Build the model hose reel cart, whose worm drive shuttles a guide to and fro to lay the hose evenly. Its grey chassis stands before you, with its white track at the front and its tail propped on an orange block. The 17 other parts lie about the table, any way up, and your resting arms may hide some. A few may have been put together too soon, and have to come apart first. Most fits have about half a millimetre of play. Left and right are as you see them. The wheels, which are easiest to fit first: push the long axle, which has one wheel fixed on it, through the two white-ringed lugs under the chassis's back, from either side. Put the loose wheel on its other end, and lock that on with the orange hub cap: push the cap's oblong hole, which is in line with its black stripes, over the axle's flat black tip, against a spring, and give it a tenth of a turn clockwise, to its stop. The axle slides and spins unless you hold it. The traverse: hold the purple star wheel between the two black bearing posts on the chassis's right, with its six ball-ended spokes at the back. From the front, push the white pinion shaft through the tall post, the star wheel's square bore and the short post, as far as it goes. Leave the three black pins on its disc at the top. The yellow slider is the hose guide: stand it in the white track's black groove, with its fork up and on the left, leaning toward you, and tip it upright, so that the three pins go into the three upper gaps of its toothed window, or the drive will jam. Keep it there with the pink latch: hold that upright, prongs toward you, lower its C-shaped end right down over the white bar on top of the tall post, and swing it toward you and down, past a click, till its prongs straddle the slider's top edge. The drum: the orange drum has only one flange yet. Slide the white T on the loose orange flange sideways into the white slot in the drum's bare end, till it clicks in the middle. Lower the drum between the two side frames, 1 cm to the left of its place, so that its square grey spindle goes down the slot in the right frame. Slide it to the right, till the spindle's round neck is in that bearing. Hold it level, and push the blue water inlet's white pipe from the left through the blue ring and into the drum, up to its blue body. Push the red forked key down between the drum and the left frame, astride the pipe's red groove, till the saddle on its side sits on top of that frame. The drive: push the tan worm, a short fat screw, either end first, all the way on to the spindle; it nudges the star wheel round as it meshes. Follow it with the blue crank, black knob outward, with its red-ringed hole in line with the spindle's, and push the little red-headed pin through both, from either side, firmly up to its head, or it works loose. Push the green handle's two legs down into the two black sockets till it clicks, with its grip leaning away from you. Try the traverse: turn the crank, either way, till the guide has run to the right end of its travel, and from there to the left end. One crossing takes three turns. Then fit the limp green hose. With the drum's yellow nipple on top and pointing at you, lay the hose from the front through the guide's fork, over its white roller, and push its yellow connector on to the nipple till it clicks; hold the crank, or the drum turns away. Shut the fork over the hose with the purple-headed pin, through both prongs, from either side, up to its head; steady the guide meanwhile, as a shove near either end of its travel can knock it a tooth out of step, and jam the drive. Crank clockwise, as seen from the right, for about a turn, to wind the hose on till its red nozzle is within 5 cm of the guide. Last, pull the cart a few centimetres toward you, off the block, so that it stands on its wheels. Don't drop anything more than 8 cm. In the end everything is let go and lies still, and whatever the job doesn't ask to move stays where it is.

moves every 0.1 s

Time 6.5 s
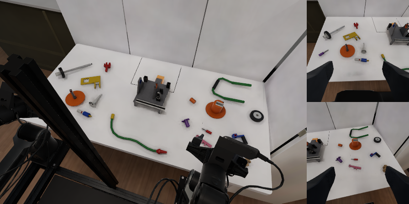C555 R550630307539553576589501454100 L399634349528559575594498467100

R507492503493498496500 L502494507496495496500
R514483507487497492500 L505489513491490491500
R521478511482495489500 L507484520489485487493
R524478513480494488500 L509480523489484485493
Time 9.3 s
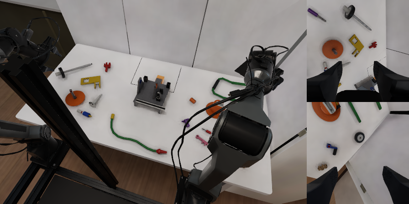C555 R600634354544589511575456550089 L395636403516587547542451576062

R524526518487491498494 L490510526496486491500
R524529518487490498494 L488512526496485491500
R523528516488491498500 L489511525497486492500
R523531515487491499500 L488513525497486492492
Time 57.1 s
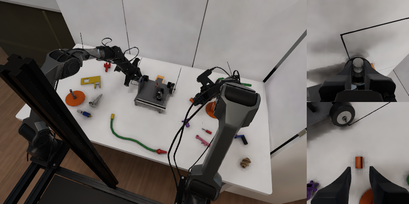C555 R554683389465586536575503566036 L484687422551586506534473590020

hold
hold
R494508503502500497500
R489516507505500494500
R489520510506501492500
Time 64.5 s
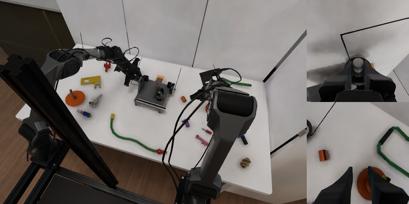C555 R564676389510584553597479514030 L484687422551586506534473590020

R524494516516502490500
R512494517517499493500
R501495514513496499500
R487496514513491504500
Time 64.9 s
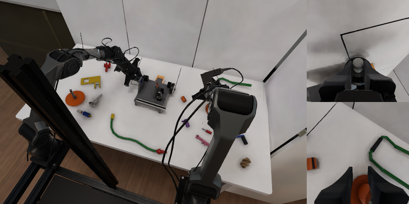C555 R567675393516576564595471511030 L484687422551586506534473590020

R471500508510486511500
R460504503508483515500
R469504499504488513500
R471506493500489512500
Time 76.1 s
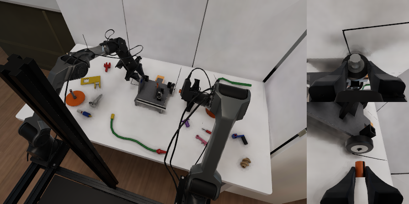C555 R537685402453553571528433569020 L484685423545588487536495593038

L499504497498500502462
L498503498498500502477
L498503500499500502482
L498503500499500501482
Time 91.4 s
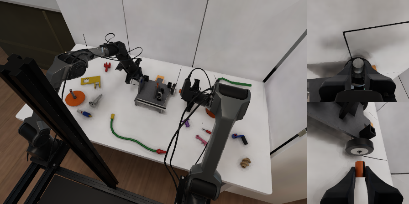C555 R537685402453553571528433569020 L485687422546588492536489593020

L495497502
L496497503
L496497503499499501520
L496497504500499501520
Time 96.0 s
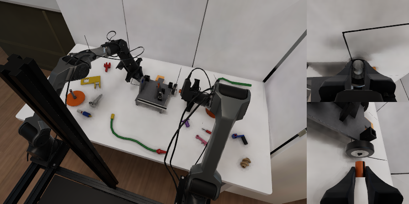C555 R537685402453553571528433569020 L484687422544589487537495593020

L495496501497498500490
L495496501497498500490
L495496500497498501490
L496496500
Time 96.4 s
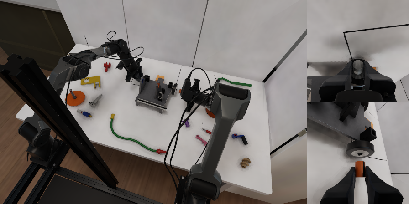C555 R537685402453553571528433569020 L484687422543589486536497593020

L496496501
L497497502
L498497502
L499497502
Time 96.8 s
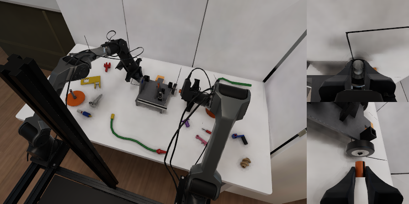C555 R537685402453553571528433569020 L484687422543589485535499594020

L499497501
L500497501
L500498501
L500498501
L500498501
L500498501
L501498501
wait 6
R496499504506499497506 L500499501501500499506
R491498508511498493500
R489499508510498493500
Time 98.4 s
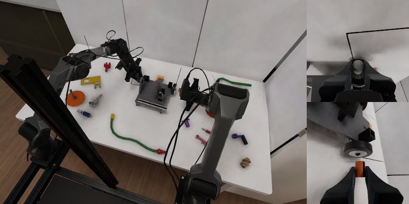C555 R536685403455551573526429566020 L483687422542589485535499594020

R489500505507498496500
R491500501503499499500 L506498496500501499500
R491499499502498501500 L511497492499502498500
R494500498 L510497493
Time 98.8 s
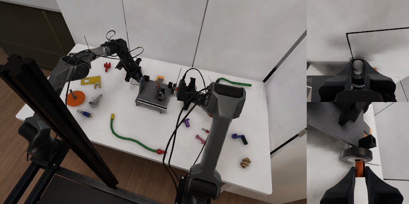C555 R533684405455548575521424561020 L483687422543589485535499594020

R494499498 L512497492500502498500
R491498498501498501500 L514496490499502497500
R491498498 L514496491503502496500
R492499498 L513496492508502494500
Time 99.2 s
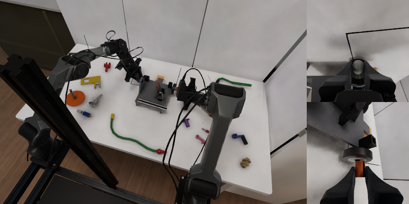C555 R533684405455548575521424561020 L483687422543589487535497593020

R492499498 L513496491511502493500
R492498498 L514497491512502493500
R492498498 L514497492512502493500
R492499498 L514497492511502493500
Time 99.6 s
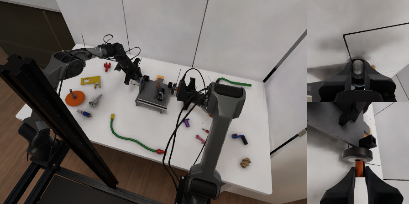C555 R533684405455548575521424561020 L483687422549587499535482592020

R492499498 L514497492512502493500
R493499498 L514497491512502493500
R493499499 L514498491512502493500
R494498499 L514498491512502493500
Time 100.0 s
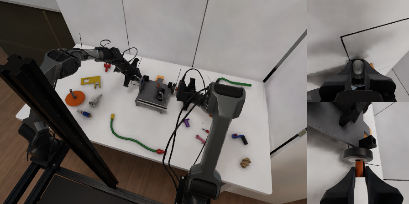C555 R532684405455548575522424561020 L483687422554584510534467588020

R495499499 L515498491512502494500
R496499500 L515499490512502494500
R495498500 L515499490501502498500
R493498501 L514499489491502502500
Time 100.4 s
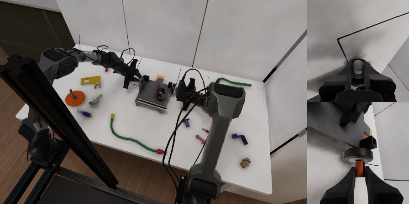C555 R532684405455548575522424561020 L483687423557580518533458585020

R492498501 L515498488482501505500
R490498501500498501500 L515497487478501507500
R489498501501497500500 L516496486476502508500
R487498502501497500500 L516496485476501508500
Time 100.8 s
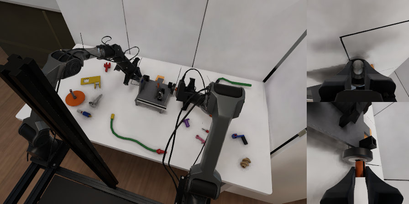C555 R532684405455548576522424561020 L483687423551586502536477590020

R486497502501496500500 L517495484480501506500
R485497502501496501500 L518495483483501505500
R486497501501496501500 L520496483493502500500
R487496501501496501500 L522496483501501496500
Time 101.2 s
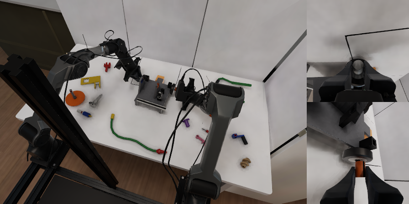C555 R531685405455548575522424562020 L482687422544589487537495593020

R488496501501496501500 L523496484503501495500
R488496502501497500500 L524496484501502495500
R489497501501497500500 L524496484499502496500
R489497501501496500500 L524496484499502497500
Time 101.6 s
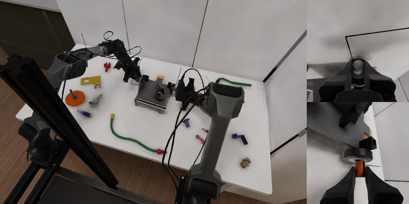C555 R531685405455548575523425562020 L482687422545589490536492593020

R489497501501496500500 L524496484499502497500
R489497502501497500500 L524496484499502496500
R489496502502497500500 L524496484499502496500
R489496501502496500500 L524496484499502497500
R489496501501496500500 L524496484499502497500
R489496501501496500500 L524496484499502497500
R489496502498496501500 L524496484504502494500
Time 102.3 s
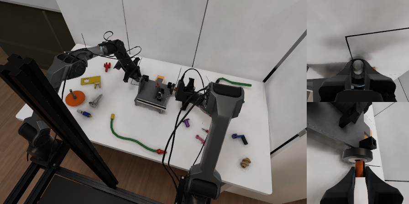C555 R531685405455548575523425562020 L482687422545589491536492593020

R489496503495496502500 L524496485510502492500
R490497502493497503500 L524496486515502490500
R492497502492497503500 L526496486516502490500
R493497502492497503500 L526496486517502490500
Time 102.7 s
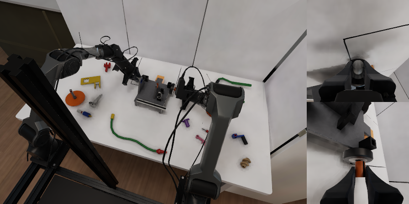C555 R531685405453552571525430567020 L481687423550587503535477591020

R493497502491497503500 L526496485517502490500
R493497502491498503500 L526496485517502490500
R493497502491498504500 L527496485516502490500
R493497502491498504500 L527496485516502490500
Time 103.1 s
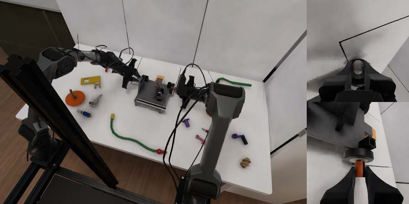C555 R530685405450558565526438574020 L481687423557580519532457584020

R493498502491498504500 L527496484516502490500
R493498502494498503500 L526495483510503493500
R493497502497498502500 L525495483504503495500
R493497502 L525495482498503495500
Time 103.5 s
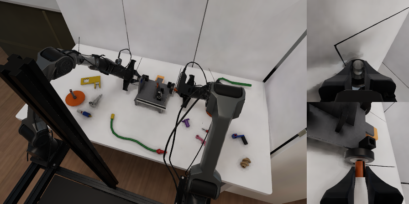C555 R531685405449562560527445579020 L482687424560573533529442576020

R493497502 L524496480497504496500
R497498502501500501500 L520497484496504497500
R501499502501501501500 L515499487495503498500
R501499502 L515499487495503498500
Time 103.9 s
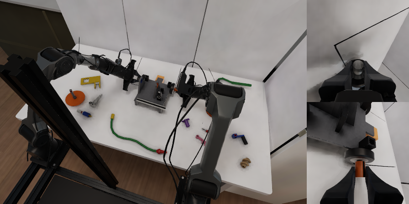C555 R531685405449562560527445579020 L482687424559573534529442576020

R503500502500502501500 L512499489496503498500
R504501502 L510500491497503498500
R506501502 L508501493497502498500
R507501502500503500500 L506501495498502499500
R508501502499503500500 L505501495498502499500
R510502502499504500500 L503502497
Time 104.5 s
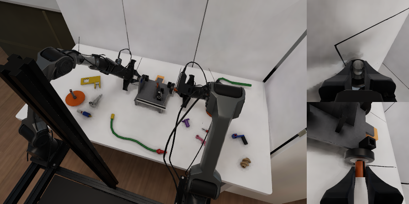C555 R530685405449562560527446579020 L482687424559574533529442576020

R513503502499505500500 L501502498
R514503502499505500500 L501502499498501500500
R514503502499505499500 L502502498
R515503502499505499500 L502502498
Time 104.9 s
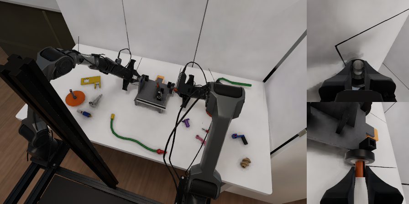C555 R530685405448561559527446580020 L481687424559574532529443577020

R515503502499505499500 L502502498
R515503502499505499500 L502502498
R515503502499505499500 L502502498
R514503502499505499500 L502502498
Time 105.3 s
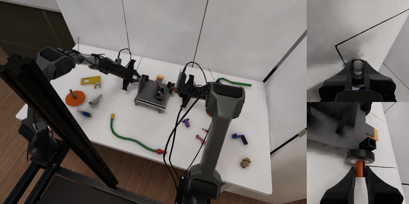C555 R530685405448561559527446580020 L481687424559574532529443577020

R512503502499504499500 L502502499
R512503502499504499500 L502502499
R510502502499503499500 L502502498
R506501501 L501502498
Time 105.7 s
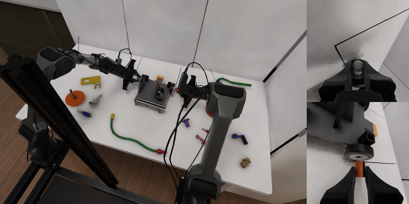C555 R533686405450562560530447579020 L481687424559574532530443577020

R502500501 L501501499
L501501499
L501501499
hold
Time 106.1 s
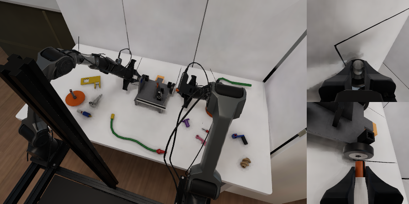C555 R533686405451562561530447579020 L482687424559574532530443577020

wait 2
R499498500509499497500 L501501498492500503500
R497497500517499494500 L501500497484500506500
R500497497522499492500 L501500497477499508500
R501495496522499492500 L498500497477498509500
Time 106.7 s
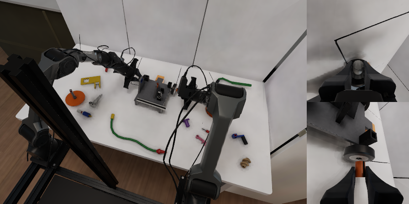C555 R533686405454555570526433570020 L483687424556581518533459585020

R501494497517499495500 L496500498483499508500
R503495497510499498500 L497499498484499507500
R505497496504500500500 L499499498483499507500
R504498496 L499498498485499506500
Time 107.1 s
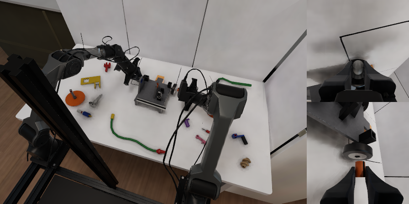C555 R535685404456549575523425562020 L483687423549587501536479591020

R504499495 L499498497484499506500
R503499496 L500498497482499507500
R501499496 L500498497487499505500
R498498496 L500498498493499502500
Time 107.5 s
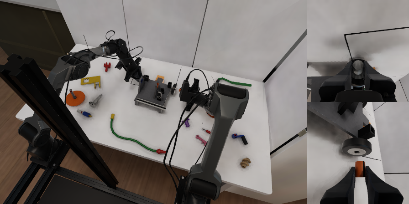C555 R537685404457549576524425562020 L483687422543589487536496593020

R496498497 L500498498
R496499497 L501498499
R496498497 L501498499
R496498497 L501498499
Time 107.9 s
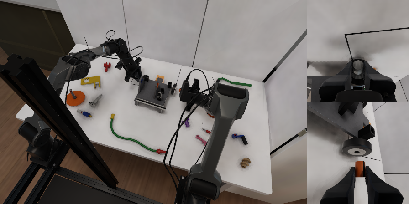C555 R537685404457549576524425562020 L483687422543589486536497593020

R497499497 L501498500
R498499498
hold
hold
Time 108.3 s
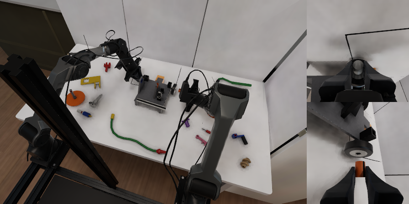C555 R536685403456549575524425562020 L483687422543589486536498593020

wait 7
R493500503
R487501506500499499500
R486502507
R487502506
R491501505500499499500 L506498496500501499500
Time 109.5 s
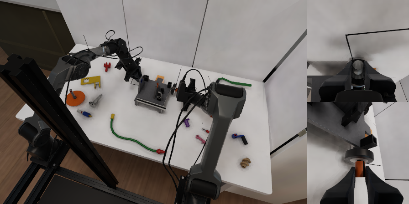C555 R532684404454548575523425562020 L483687422543589486536498593020

R492501504 L512497492499502498500
R495501504 L511497492
R494500504501499500500 L513497491
R491499503501498500500 L515496489
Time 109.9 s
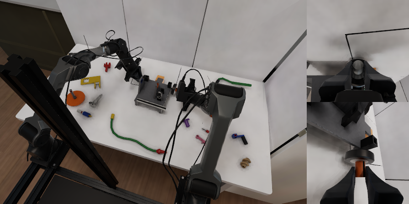C555 R532685404455549575523425562020 L483687422543589485536498593020

R491498504 L514496490504502496500
R491498504 L514496491508502495500
R491498504 L513496491511502494500
R491498504 L513496493513502493500
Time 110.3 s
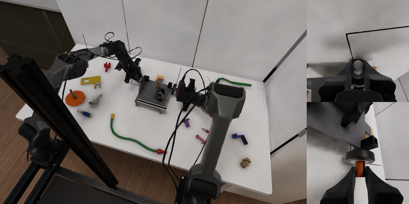C555 R532685404455549575522425563020 L483687421546588491535491593020

R491498504 L513496493514502493500
R492498503 L513497493514502493500
R496498503 L512497495514502494500
R496497503 L512497495514502494500
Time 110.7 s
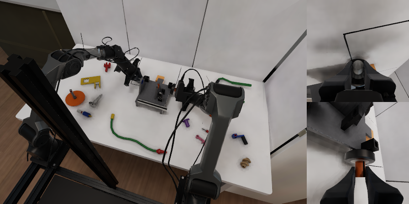C555 R531685404454549574522425563020 L484687421551586503534477591020

R496498502 L512498494514502494500
R496498501 L512498494515502494500
R496498501 L512498494515502494500
R496498501 L512498494514502495500
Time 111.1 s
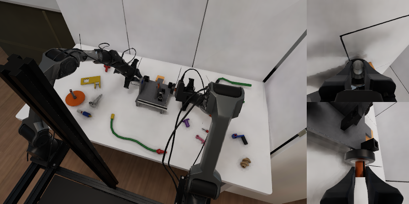C555 R531685404455549574522425563020 L484687422556582514532463587020

R495498501 L511498493504502499500
R493498501 L511498492493503503500
R491498501 L511498491485502506500
R489497501501497501500 L511497489480503508500
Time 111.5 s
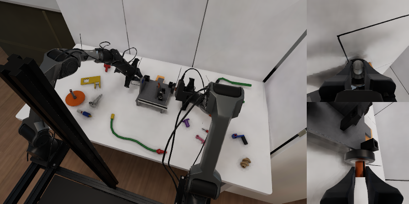C555 R532685405456549575523425562020 L484687423556582512533465588020

R487498500501496500500 L511496487478503509500
R485498500501496501500 L511496486478503509500
R484497499501496501500 L512495485481503508500
R483497499501495501500 L513495485485504506500
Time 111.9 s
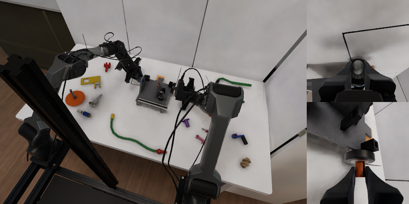C555 R531685405456549575523425562020 L484687423546588490535493594020

R483496499502495501500 L515495485495504501500
R484496499502495501500 L517495485503503497500
R484496499502495501500 L517496485504503496500
R485496499502495501500 L517496485503504497500
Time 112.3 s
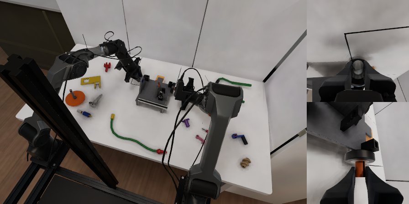C555 R531685406456549575524426563020 L483687422546588490534493594020

R485496498502495501500 L518496486502504497500
R485496498502495501500 L518496486501504498500
R486496498502495501500 L518496485501504498500
R486496498502495501500 L519496485501504498500
R486496498502495501500 L519496485501504498500
R486496498502495501500 L519496485501505498500
R486496498502495501500 L518496485501505498500
R486496498502495501500 L518496485501504498500
R485495499499495502500 L518496486507504496500
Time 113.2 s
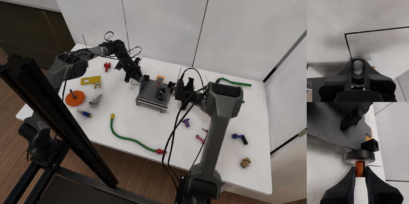C555 R531685406456549575523426563020 L483687422546588491534493594020

R485495499496495503500 L518497486512504494500
R487496499493496504500 L519497487516504492500
R489496498492496504500 L520497487519505491500
R489496498492496504500 L521497487520505491500
